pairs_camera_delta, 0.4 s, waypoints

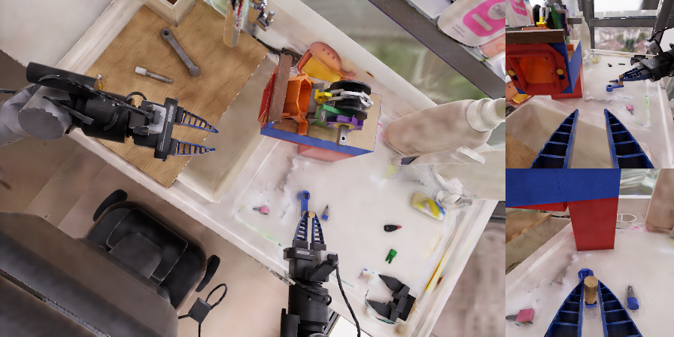R 143 123 713, 11 -90 42, 96 21 20, 16. L -89 -59 582, 93 20 30, -17 98 -11, 33. Camera 743, 15 -8 -98

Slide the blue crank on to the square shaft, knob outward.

R: position x=-12 y=+27 z=+1 rotation rx=+0.8 ry=-3.8 rz=+5.0 grip=-16 | L: position x=+0 y=+0 z=+0 grip=-1
